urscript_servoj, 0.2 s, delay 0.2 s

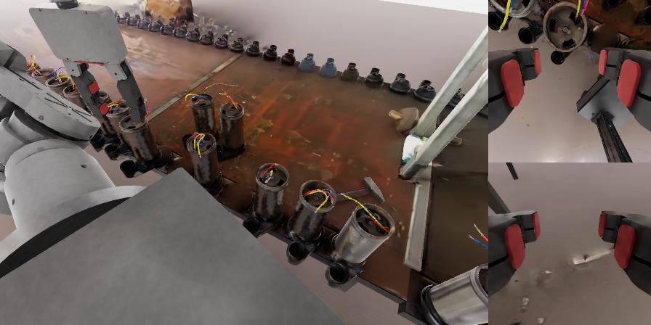R joints 68 -95 83 75 -66 -11 -116, 486 -427 -223, 75 -3 -66, -3 -100 2, 106. L joints -124 42 132 -95 -123 87 -15, 255 742 263, 0 0 -100, 56 -83 0, 106. Torso joints 562. Base. Head 46 48. Camera 120 44 698, 46 48 -74, 72 -69 0
servoj([1.1891, -1.6510, 1.4443, 1.3109, -1.1551, -0.1923, -2.0316]) # right
rq_move(0) # right
servoj([-2.1682, 0.7314, 2.3097, -1.6632, -2.1497, 1.5251, -0.2548]) # left
rq_move(0) # left
set_torso([0.562])
set_base([0.000, 0.000, 0.0000])
set_head([0.8005, 0.8365])

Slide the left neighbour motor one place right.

servoj([-2.1677, 0.7061, 2.3752, -1.6747, -2.1288, 1.4652, -0.2744]) # left
set_base([0.000, 0.000, -0.0002])
